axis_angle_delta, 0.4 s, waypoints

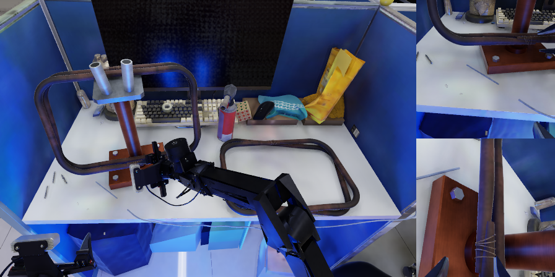R 475 152 99, 41 80 -44, 62 12 78, 33. L 247 292 138, 97 -2 -25, 0 -100 5, 88. Camera -3 2 719, 69 -8 -72, -8 -100 4

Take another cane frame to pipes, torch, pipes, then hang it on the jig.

right position: -3.0 -9.5 0.7; rotation: -0.06 0.98 -0.20 10.3; gripper: 3.9
left position: 0.0 0.0 0.0
